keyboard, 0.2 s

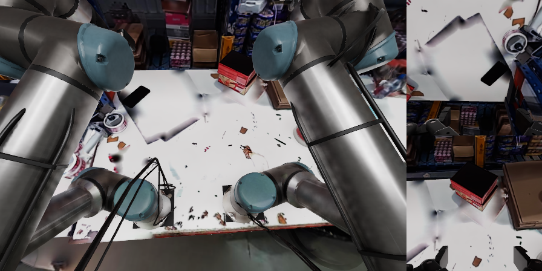R 233 351 496, -1 89 46, 100 1 0, 88. L -251 330 468, -1 86 52, -100 1 -5, 88. Camera 757, 3 86 51, 100 -3 0

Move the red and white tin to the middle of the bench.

R> d32 f12 s3 k4 e7 L> d52 f15 k1 e7
